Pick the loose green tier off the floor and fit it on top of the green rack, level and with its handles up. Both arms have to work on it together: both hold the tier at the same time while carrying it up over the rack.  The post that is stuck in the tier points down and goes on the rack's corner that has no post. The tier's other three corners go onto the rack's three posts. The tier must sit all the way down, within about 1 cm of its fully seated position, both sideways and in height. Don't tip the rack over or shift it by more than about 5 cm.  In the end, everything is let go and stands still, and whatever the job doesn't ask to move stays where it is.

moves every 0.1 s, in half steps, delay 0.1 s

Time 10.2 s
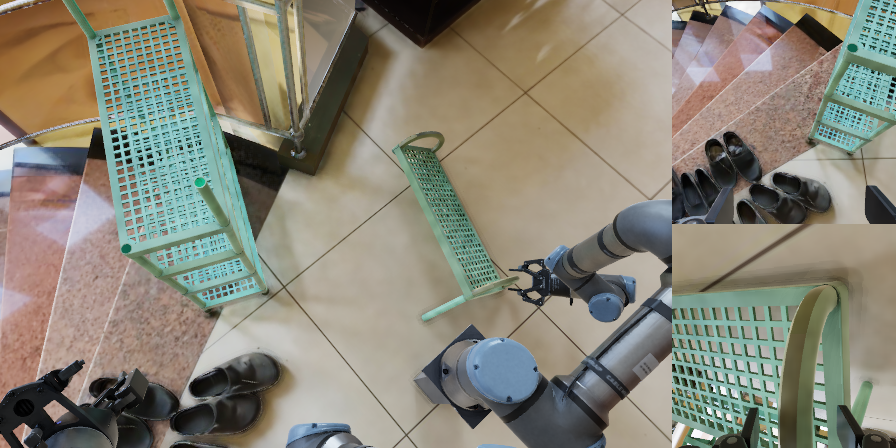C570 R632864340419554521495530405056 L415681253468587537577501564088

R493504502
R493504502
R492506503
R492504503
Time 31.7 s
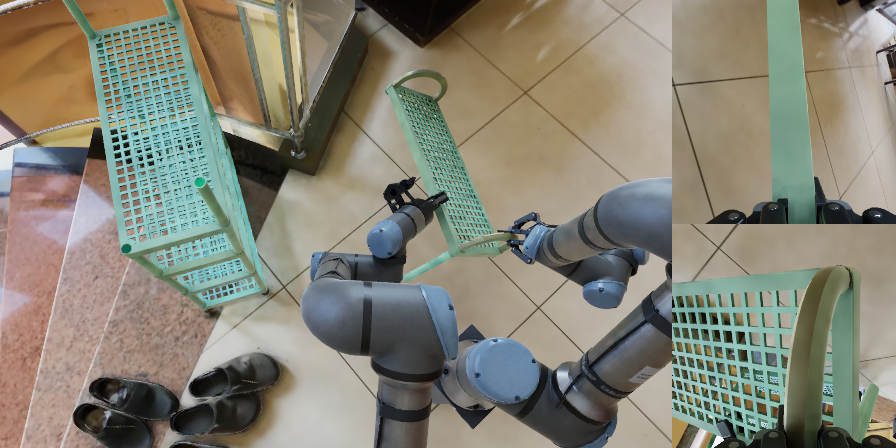C570 R605798354427562530489532406017 L570800382557558559561423517018

R498450506 L495446506
R499462504 L496456504
R499462504503500497490 L496456504
R499460504501500496490 L496456504501498496490
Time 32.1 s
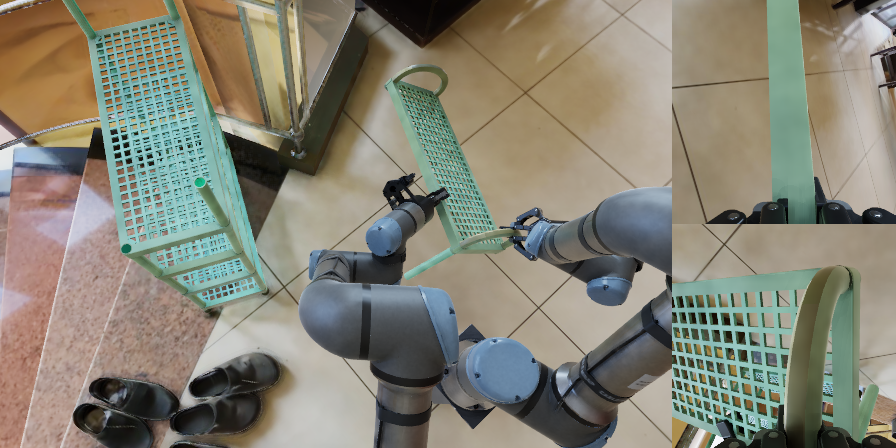C570 R605793354428563529490533406017 L570795382557556560560422517018

R499456504502498494490 L496454504
R499454504502498494490 L496450504502498494490
R497452503502498494490 L496448504502498494490
R497450503 L496448504502500494490
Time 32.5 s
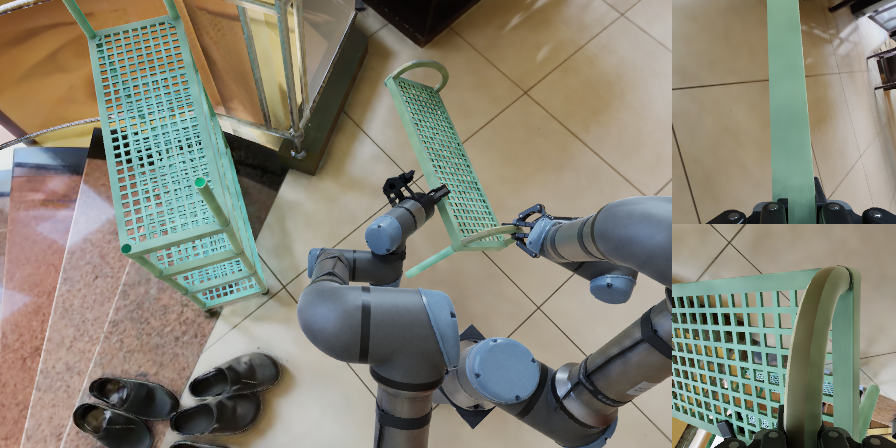C570 R605787355429564530491533406017 L569790383558555560558420517018

R497450503502498494490 L496446504502500494490
R497450503 L496446504502500494490
R497450503 L496446504502498494490
R497450503502498494490 L495446503502498494490
